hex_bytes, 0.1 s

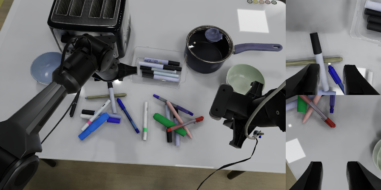R 228 509 177, -4 97 24, 41 -20 89, 26. L -91 567 325, 5 96 29, 100 -5 -2, 25. Camera 692, 0 91 42, 100 0 0

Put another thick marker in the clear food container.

800800800800800800B177E57EA82A8167EF797B75
